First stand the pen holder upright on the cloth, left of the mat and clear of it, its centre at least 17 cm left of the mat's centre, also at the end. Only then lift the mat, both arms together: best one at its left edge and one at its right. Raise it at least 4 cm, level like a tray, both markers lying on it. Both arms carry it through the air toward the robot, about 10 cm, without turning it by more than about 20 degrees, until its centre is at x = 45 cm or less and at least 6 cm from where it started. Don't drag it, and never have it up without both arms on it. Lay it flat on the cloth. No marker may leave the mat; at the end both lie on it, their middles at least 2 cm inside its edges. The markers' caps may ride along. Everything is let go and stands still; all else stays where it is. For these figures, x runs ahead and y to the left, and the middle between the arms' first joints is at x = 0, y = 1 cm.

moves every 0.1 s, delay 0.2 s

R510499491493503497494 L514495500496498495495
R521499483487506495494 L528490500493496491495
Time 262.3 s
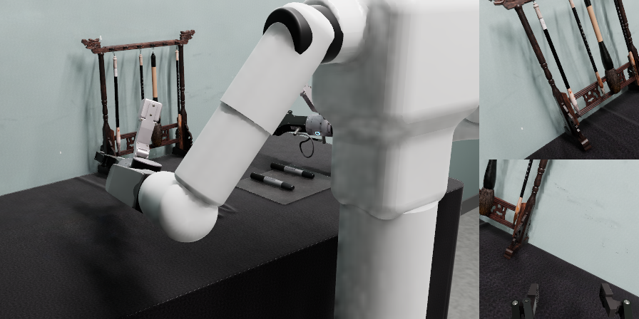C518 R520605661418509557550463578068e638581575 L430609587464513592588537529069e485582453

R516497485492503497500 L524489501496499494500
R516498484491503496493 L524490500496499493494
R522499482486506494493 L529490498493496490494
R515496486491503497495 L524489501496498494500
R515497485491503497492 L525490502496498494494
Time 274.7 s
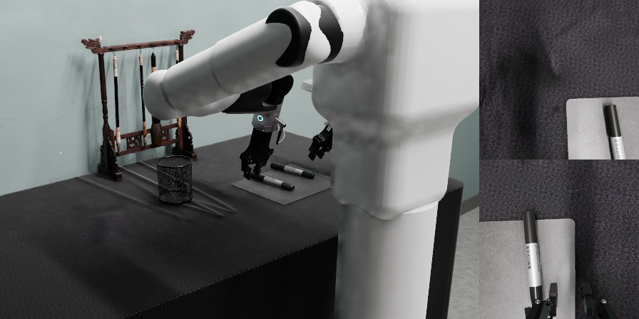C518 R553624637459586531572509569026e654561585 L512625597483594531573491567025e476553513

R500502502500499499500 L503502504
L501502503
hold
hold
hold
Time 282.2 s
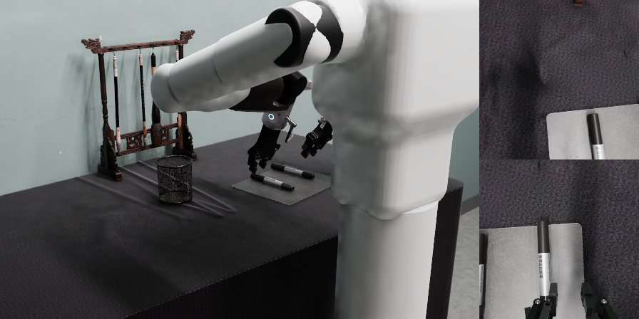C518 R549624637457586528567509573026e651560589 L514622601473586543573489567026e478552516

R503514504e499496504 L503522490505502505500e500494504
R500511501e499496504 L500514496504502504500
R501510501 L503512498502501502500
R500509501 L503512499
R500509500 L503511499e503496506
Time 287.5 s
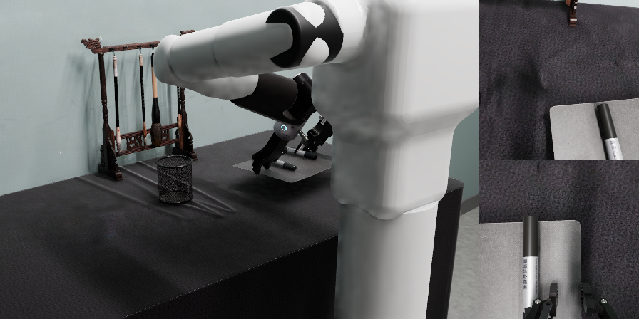C518 R549620636458586529567507574026e653554591 L516620598465579551574490567027e479541521

R518500467 L528497477e508487510
R514501474 L523499484501503499500e508485511
R514504474 L521500486501504501500
R516505469 L524503480
R513506473 L522503483
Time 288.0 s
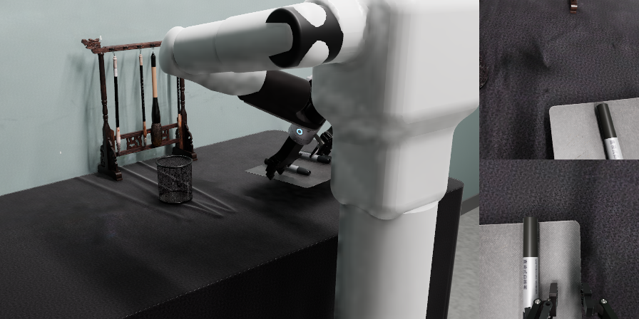C518 R557619627458586529567507574026e661546588 L524620588465579551574490567027e481538524

R507513481 L514509493
R502518486 L510516497
R501514488 L509513499
R498513492 L507511502
R496513495 L506512504
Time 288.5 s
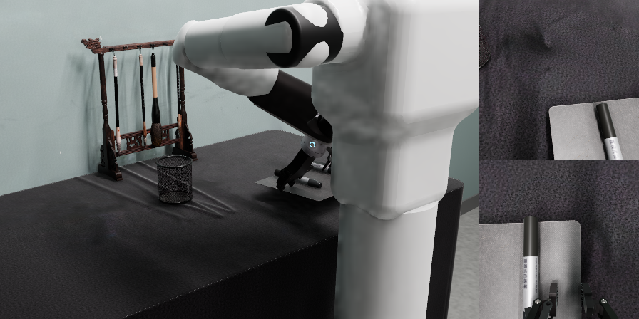C518 R563626619458586529566507575026e665541586 L530626580465579550575491566027e486537528

R496514493 L506512503
R496510494 L506509503
R496508494 L506507504
R496507494 L506506504
R496507494 L506506504
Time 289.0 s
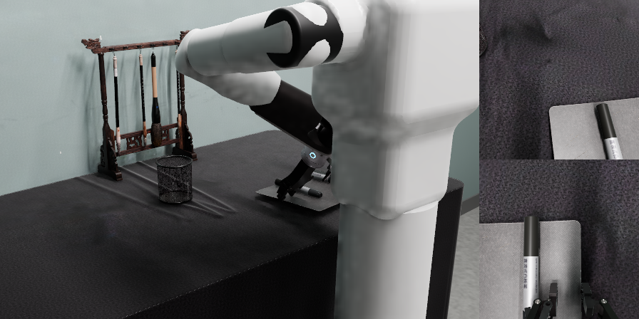C518 R563631619458586529566507575026e664544586 L530631581465579551575491566027e487540528

R496506494 L506505504
R496506494 L506504503
R495506494 L506504503
R495504494 L506502504
R496501494 L506500504
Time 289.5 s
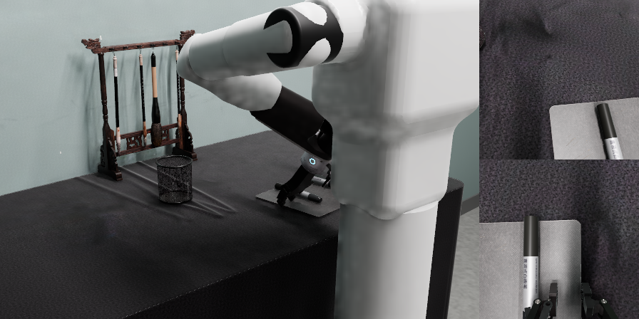C518 R563634619458586529566507575026e664546585 L530634581465579551575491566027e488542528

R496499494 L506499504
R496500494 L506499504
R496500494 L506499503
R496499494 L506499503
R496499494 L506499504
R495500494 L506499504
R498500498 L503499500
R501499501 L501499497
R504496503 L498496495
R506493506 L496492494
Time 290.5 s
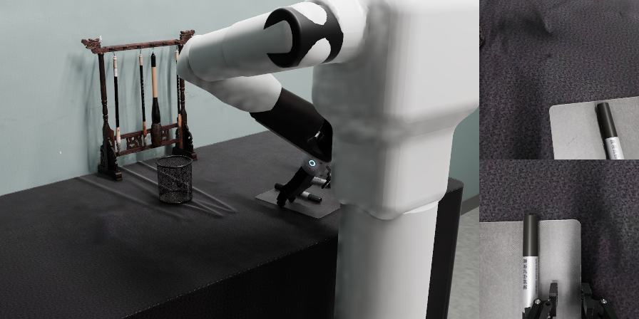C518 R563635619457586527566509575026e664545585 L530635580466579552575490565027e487542527

R505481508501500501500 L495482495501500500500
R503472507502500502500 L495473496502500501500
R503461507504500503521 L496462497504500503520
R504455506505500504521 L497455497505500504520
R504457507506500504535 L497455499506501506535
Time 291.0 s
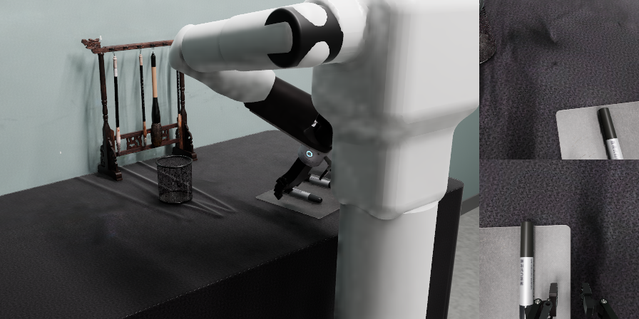C518 R565624622455584529566510574033e666533586 L527624577464577553574489566033e485533527

R505462505506500504525 L496459499507501506525
R504478502503499502515 L498477499504502504515
R503494500 L500493500
R500500500
hold
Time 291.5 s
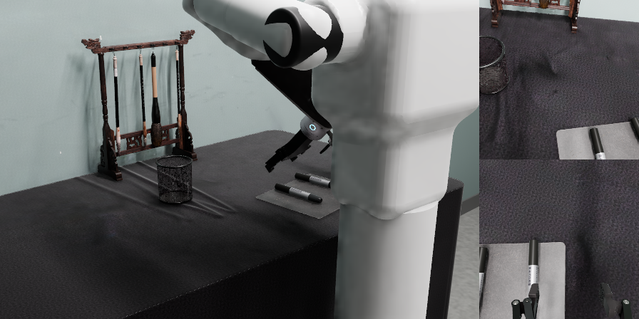C518 R567609624450580534565509575067e667514587 L526609576460570559575489565067e491515531

hold
hold
hold
hold
hold
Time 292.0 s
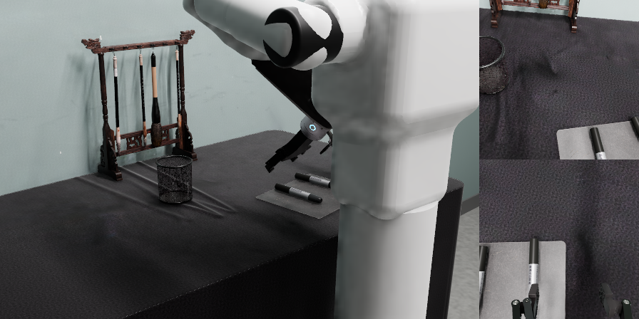C518 R567610623450580534565509575067e667514587 L526609576460570559575489565067e491515531

hold
hold
hold
hold
hold
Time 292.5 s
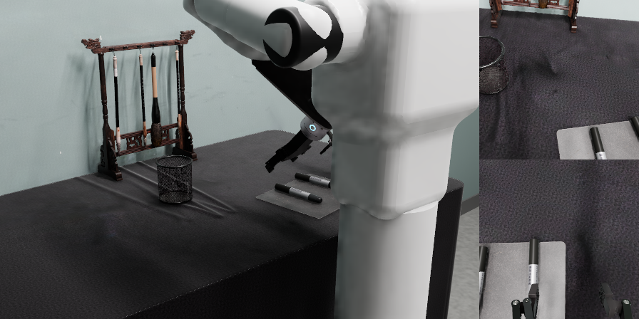C518 R567609624450580534565509575067e667514587 L526609576460570559575489565067e491515531

hold
hold
hold
hold
hold
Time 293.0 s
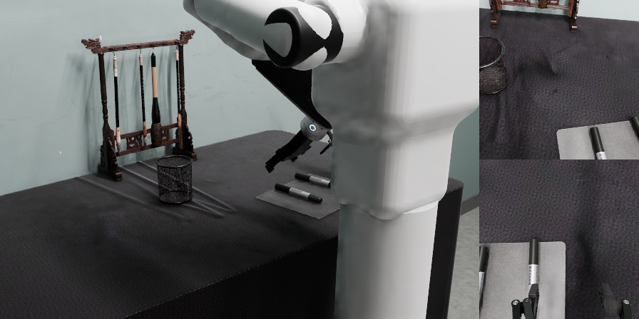C518 R567609624450580534565509575067e667514587 L526609576460570559575489565067e491515531

done
